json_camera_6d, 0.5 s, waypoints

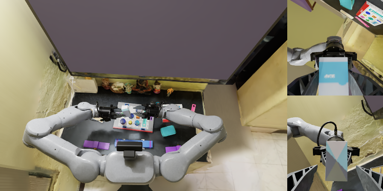R -57 98 1088, -99 -7 -9, -4 -53 85, 53. L -123 109 1092, 99 7 9, -4 -52 85, 36. Camera 1285, 2 -48 -88
{"right": {"position": [-0.057, 0.098, 1.088], "rotation": [0.107, -0.848, -0.520, -0.042, -0.526, 0.849], "gripper": 0.053}, "left": {"position": [-0.123, 0.109, 1.092], "rotation": [-0.104, 0.849, 0.518, -0.043, -0.525, 0.850], "gripper": 0.036}}

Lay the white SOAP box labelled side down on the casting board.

{"right": {"position": [-0.092, 0.096, 1.085], "rotation": [0.116, -0.843, -0.525, -0.047, -0.533, 0.845], "gripper": 0.055}, "left": {"position": [-0.123, 0.108, 1.092], "rotation": [-0.101, 0.848, 0.520, -0.042, -0.526, 0.849], "gripper": 0.024}}
